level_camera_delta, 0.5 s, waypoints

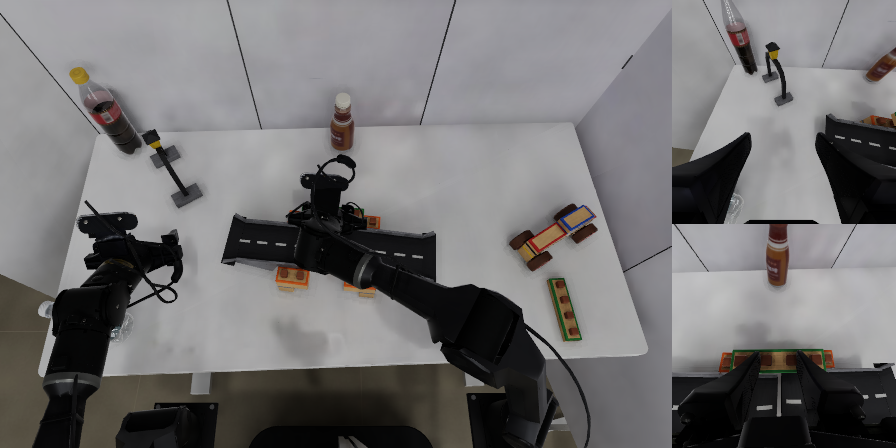R -8 738 381, 10 76 65, 99 -4 -10, 45. L -325 667 290, -8 68 73, 99 0 10, 79. Camera 852, 0 90 43, 100 0 0

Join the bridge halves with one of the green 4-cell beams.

R501504501500500500488 L500500500500500500501
